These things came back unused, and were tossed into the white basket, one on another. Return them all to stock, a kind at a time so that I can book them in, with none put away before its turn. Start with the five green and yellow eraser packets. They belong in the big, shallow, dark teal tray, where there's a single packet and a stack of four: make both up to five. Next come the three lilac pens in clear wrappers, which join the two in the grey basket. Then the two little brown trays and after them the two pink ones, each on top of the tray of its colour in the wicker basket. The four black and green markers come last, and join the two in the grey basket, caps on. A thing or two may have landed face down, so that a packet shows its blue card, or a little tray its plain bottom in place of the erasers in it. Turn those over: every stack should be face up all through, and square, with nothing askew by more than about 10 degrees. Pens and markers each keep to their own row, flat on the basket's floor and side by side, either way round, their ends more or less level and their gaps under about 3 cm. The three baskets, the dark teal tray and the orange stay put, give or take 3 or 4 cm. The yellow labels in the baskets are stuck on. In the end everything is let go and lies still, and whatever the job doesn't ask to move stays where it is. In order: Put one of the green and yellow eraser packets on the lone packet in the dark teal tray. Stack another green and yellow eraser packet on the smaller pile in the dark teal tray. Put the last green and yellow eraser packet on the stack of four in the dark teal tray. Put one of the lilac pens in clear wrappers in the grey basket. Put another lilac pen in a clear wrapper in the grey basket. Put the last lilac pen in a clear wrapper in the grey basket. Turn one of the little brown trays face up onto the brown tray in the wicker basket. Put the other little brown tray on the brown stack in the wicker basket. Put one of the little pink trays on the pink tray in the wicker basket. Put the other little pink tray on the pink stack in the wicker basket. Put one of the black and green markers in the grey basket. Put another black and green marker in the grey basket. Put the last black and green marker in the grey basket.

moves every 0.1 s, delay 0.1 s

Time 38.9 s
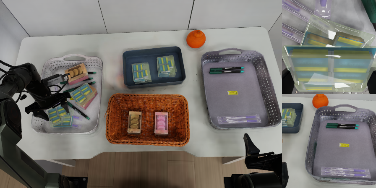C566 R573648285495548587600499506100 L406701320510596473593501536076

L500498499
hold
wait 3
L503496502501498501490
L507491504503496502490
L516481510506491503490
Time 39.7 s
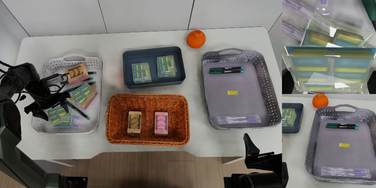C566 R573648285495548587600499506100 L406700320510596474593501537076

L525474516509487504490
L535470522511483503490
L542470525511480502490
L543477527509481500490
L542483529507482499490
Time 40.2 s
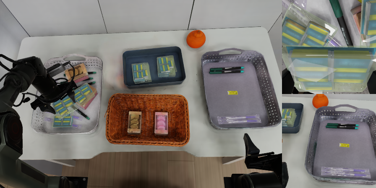C566 R573648285495548587600499506100 L415690325508599485585501552076

L539488528505484498490
L539492527504485497490
L540497526502485497490
L541500526501485497490
L542501527501484496490
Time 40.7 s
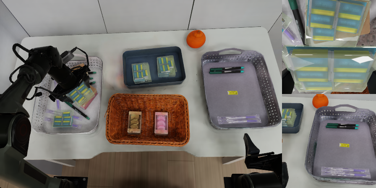C566 R573648285495548587600499506100 L432685336512599495571496571076

L542501527501484496490
L542501527501484496490
L542501527501484495490
L542501527501483495490
L540501526500484495490
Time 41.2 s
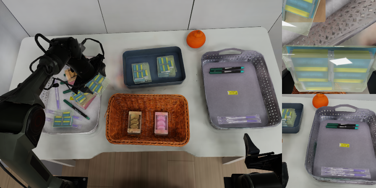C566 R573648285495548587600499506100 L448685346516599498554493584076

L541501526500483494490
L542501526500483494490
L538501522500484494490
L539503522499484494490
L540505524499483493490
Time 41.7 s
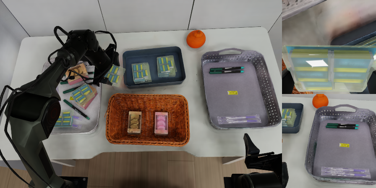C566 R573648285495548587600499506100 L463685355522597502533491594076

L535505521499485494490
L535509520498484494490
L536513521496482494490
L530512517497485495490
L530516516496485495490
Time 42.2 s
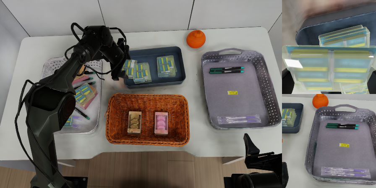C566 R573648285495548587600499506100 L475689363528596504510492599076

L529518516496486495490
L525516514496488495490
L520518510496491496490
L516518508497493497490
L513517506497495498490
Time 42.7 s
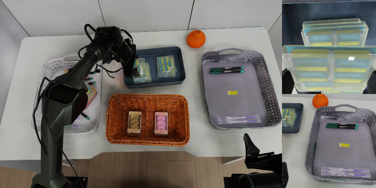C566 R573648285495548587600499506100 L483696368531595504494498600076

L511514505498496498490
L509512503
L507510502
L507510503
L506511502500500499490
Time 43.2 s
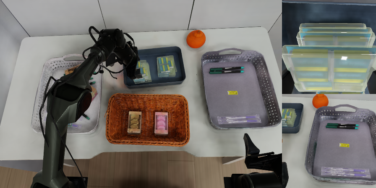C566 R573648285495548587600499506100 L485701368532595502490501599076

L506511502
L506511502
L506509503
L506506504
L506505503
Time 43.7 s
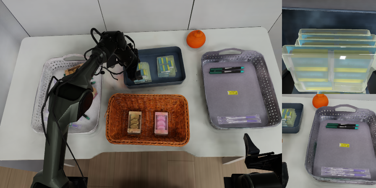C566 R573648285495548587600499506100 L485704368532595501489503599076

L505504502
L505503502
L505503502
L505503502
L505503502
L503502501
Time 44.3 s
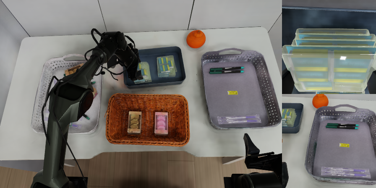C566 R573648285495548587600499506100 L486705368532595502489502599076

L502501501
hold
hold
hold
hold
hold
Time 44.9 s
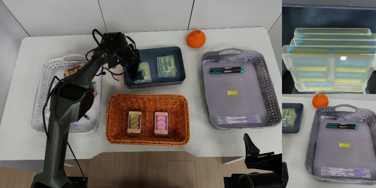C566 R573648285495548587600499506100 L486705369533594502489502599076

hold
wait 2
L500500499500500500515
L500500500500500500515
L500500499500500500511
hold
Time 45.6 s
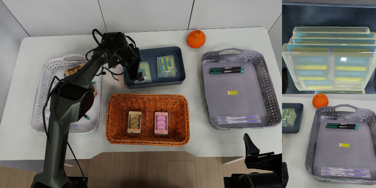C566 R573648285495548587600499506100 L487705369533594502489501599089

hold
hold
hold
L499497499
L499493500
L499485500
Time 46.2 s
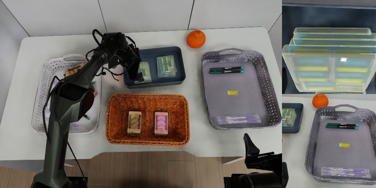C566 R573648285495548587600499506100 L487705369533594502489502599090

L499478500502500500500
L496475499504504500500
L493475497505508501500
L487481494506514502500
L482487492507519503500
